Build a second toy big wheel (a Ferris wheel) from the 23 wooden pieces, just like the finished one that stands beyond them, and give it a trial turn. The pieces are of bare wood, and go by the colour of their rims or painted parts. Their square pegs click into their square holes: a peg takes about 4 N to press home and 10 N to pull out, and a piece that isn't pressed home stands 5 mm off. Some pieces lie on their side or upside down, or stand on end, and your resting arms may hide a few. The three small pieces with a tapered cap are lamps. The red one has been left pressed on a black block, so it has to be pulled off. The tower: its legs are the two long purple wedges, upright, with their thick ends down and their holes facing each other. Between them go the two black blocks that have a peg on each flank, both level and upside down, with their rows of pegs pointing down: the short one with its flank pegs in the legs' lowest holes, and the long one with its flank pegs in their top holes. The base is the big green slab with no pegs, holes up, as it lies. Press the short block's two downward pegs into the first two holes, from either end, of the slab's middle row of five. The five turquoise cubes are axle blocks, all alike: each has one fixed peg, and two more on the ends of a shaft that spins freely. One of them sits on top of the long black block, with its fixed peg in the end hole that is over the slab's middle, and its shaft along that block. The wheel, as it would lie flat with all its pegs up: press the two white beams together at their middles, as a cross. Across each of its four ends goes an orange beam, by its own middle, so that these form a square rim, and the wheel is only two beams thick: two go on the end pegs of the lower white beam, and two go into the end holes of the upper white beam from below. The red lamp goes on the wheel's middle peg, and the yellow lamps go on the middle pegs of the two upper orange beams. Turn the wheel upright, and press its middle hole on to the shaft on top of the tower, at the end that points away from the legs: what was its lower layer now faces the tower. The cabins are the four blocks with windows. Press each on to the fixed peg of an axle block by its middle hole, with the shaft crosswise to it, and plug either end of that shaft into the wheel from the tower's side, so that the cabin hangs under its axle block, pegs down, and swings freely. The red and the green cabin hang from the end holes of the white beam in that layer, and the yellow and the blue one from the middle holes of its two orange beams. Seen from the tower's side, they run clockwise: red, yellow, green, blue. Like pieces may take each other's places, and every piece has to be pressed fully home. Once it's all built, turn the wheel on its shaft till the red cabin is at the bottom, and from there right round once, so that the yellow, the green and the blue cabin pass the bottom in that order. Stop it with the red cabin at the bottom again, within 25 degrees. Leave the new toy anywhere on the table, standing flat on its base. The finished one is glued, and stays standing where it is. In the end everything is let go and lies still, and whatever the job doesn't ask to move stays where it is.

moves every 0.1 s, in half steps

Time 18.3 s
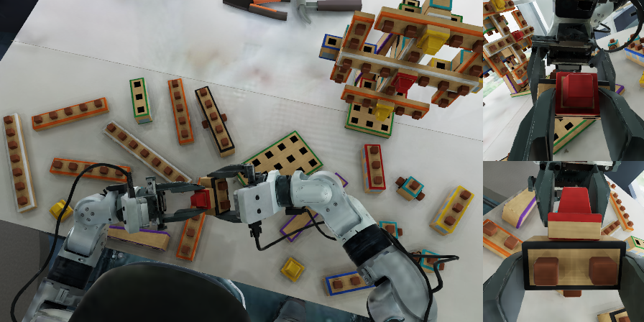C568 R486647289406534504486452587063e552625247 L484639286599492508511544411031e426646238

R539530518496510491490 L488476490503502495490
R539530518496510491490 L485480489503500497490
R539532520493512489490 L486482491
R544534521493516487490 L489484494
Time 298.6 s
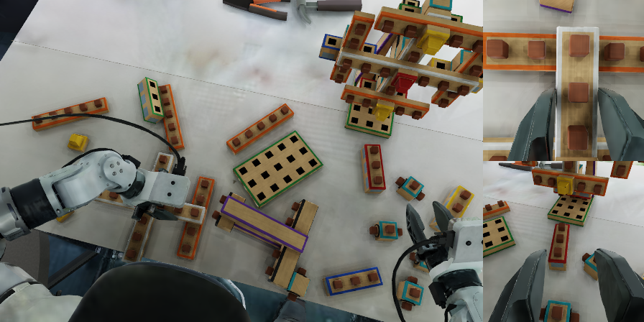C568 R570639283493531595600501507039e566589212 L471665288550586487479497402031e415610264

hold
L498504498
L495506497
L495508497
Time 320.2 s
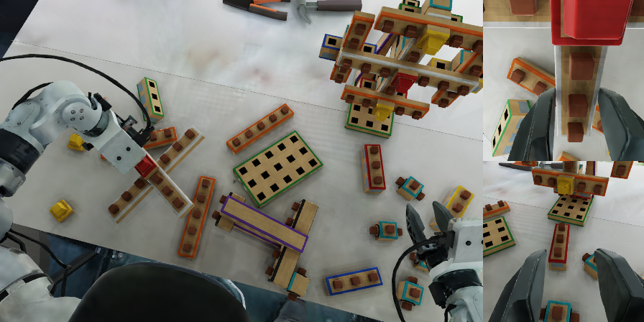C568 R570639283493531595600501507039e566589212 L449654313525597501427519434031e421603271

L494494520505540511490
L491498514503540514490
L488502511503538516490
L485504507502538518490
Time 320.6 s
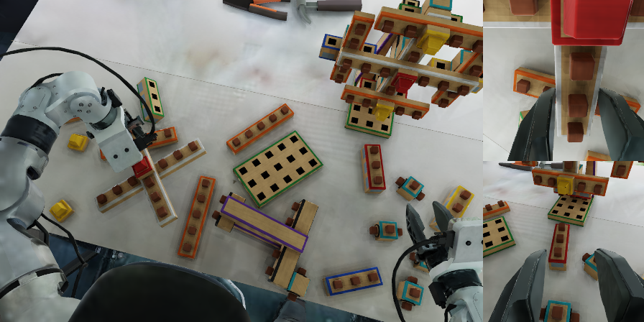C568 R570639283493531595600501507039e566589212 L449655315517598497412514454031e429605276

L483506506502538520490
L487508505502526516490
L487510505502514510490
L491508506503508505490
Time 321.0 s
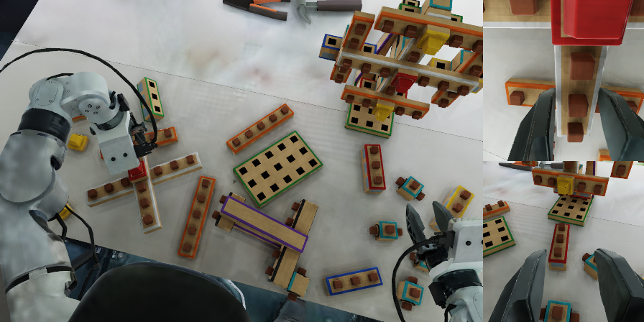C568 R570639283493531595600501507039e566589212 L448658315510599494406508468031e435607280

L493508506503506505490
L493508506501506506490
L495508505501506506490
L493502506503504503490e513494505
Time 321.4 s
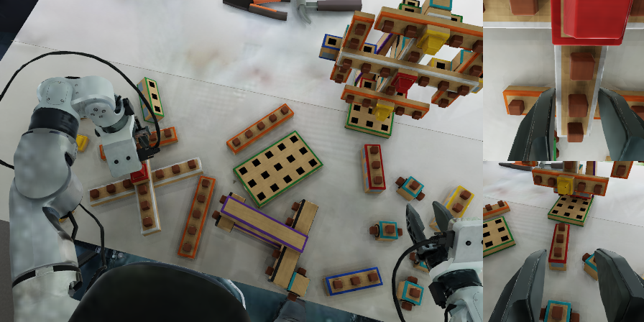C568 R570639283493531595600501507039e566589212 L448661315509599494404506472031e438608281

L489494505
L493492504
L495492505
L497494505
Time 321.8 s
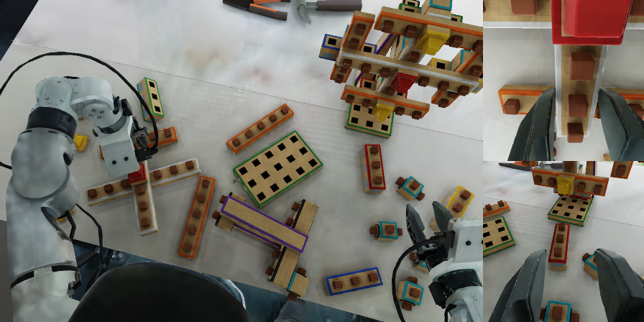C568 R570639283493531595600501507039e566589212 L448661315508600495404506472031e438607281

L497492505
L497494503
L498494502
L500496502
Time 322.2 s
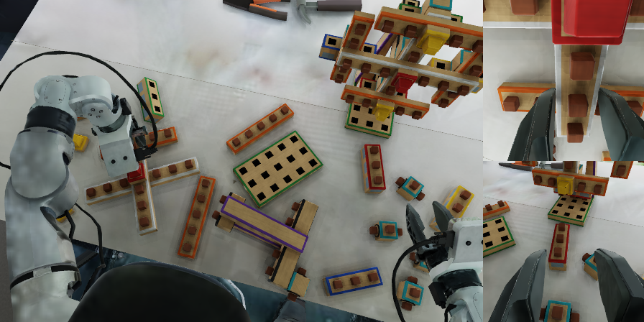C568 R570639283493531595600501507039e566589212 L447661315507600495404506472031e438607281

hold
hold
hold
L500498502505498505490
L500498502510498508490
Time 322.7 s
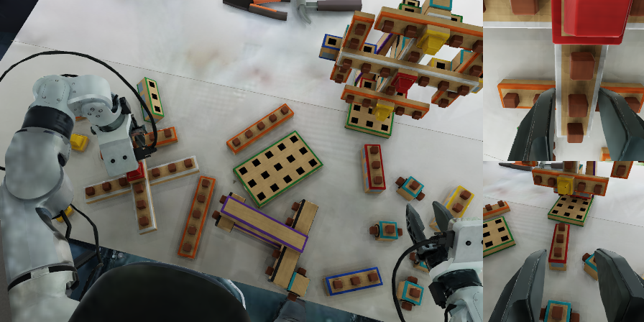C568 R570639283493531595600501507039e566589212 L447660316506600496404505472031e436606280

L504506499507498505490
L512516497
L506516501
L504514499
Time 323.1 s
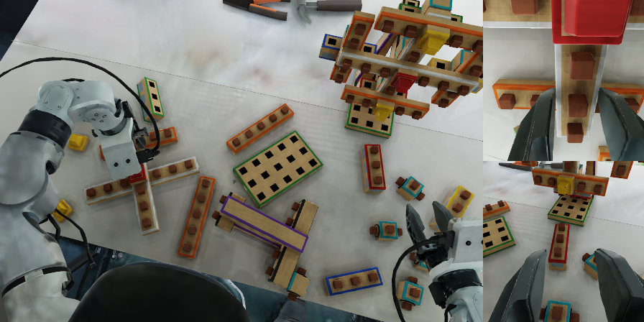C568 R570639283493531595600501507039e566589212 L447662316504600500404503471031e432606278

L508510498
L505506497
L507504496
L507504496
